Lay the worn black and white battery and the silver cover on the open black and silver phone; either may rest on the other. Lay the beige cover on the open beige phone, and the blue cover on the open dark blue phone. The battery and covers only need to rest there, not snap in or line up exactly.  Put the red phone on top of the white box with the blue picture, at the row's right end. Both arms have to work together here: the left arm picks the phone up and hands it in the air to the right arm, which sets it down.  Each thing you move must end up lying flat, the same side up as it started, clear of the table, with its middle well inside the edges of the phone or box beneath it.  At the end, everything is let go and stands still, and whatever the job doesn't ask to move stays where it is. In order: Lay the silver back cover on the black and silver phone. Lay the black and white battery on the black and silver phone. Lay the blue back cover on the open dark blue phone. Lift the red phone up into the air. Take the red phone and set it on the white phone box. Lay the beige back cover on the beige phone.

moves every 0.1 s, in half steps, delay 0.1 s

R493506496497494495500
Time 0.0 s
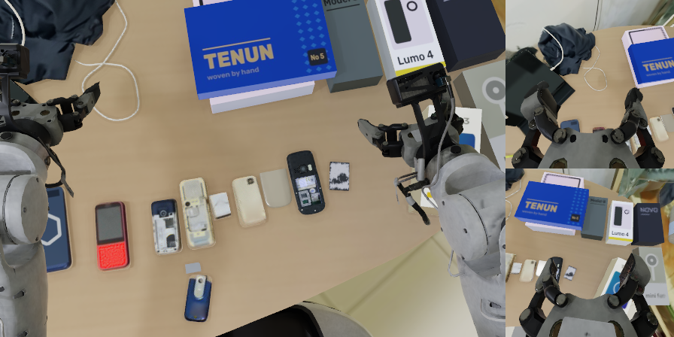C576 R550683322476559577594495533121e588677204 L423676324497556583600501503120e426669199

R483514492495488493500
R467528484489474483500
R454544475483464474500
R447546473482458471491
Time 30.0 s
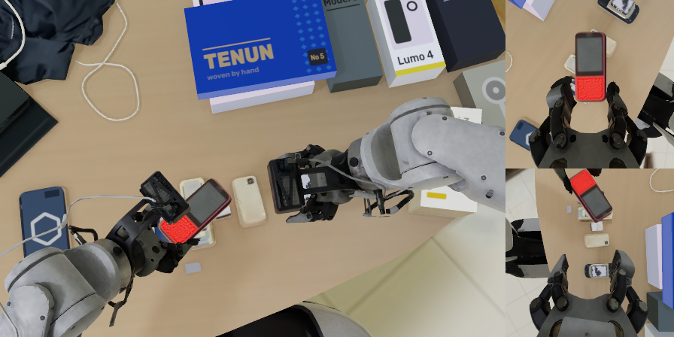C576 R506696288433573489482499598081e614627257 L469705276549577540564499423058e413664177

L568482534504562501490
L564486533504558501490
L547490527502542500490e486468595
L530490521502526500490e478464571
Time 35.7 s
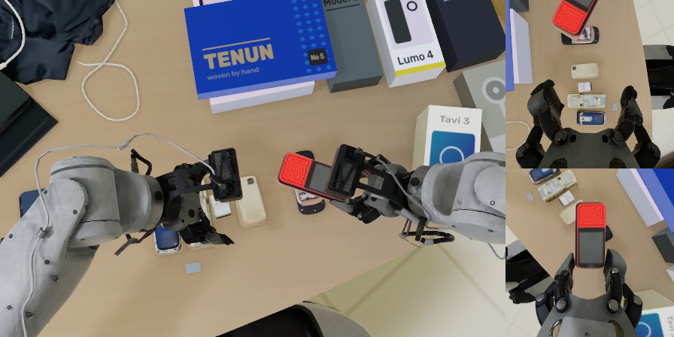C576 R531704294438574526537499593056e630623239 L485702283564576512518500402107e405654208

R588504500498560502490
R588502502498560502490
R588504502498558500490 Le485480511
R587502504498558500490 Le483476512
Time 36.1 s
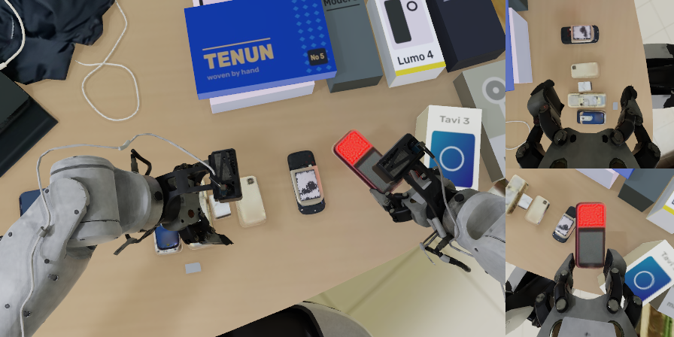C576 R551704297456574551575499566056e636618228 L485702283564576512518500402107e404652209

R588502502498560500490 L496502499
R585502503498560500490
R580502502498556500490
R575502505500552500490 Le490484510
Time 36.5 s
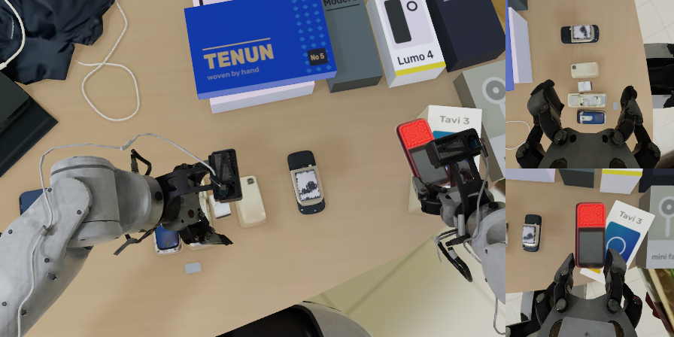C576 R571705299483575564597499526056e638615223 L485702283563577512518500402107e402649211

R552500504500536500490 Le487480511
R533500501500524500490
R516498502500512500490
hold
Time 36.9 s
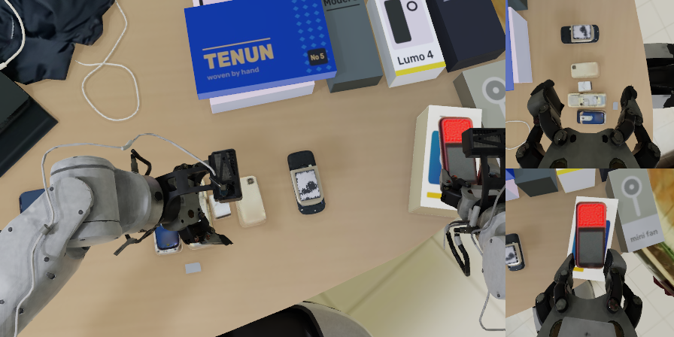C576 R581705300500575566600499501056e638615223 L485702283563577512518500402107e400647212

hold
hold
hold
R498506502
R500512500
